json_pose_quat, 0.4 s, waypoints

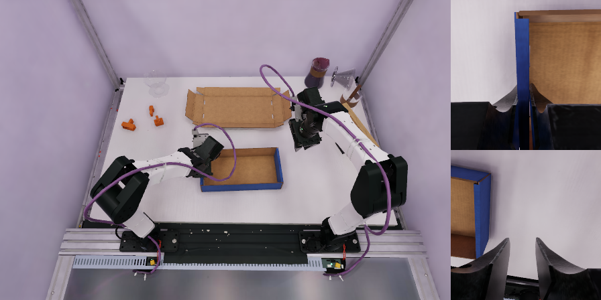R 306 -224 129, 30 8 -95, 23 -97 -1, 29. L 259 136 22, 52 4 -85, 4 -100 -2, 8. Camera -179 25 966, 49 2 -87, 1 -100 -2
{"right": {"position": [0.306, -0.224, 0.129], "rotation": [0.024, -0.982, -0.111, -0.153], "gripper": 0.029}, "left": {"position": [0.259, 0.136, 0.022], "rotation": [0.017, -0.962, -0.016, -0.271], "gripper": 0.008}}

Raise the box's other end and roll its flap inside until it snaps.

{"right": {"position": [0.334, -0.245, 0.134], "rotation": [0.024, -0.949, -0.233, -0.209], "gripper": 0.030}, "left": {"position": [0.260, 0.140, 0.089], "rotation": [0.032, -0.958, -0.080, -0.274], "gripper": 0.000}}
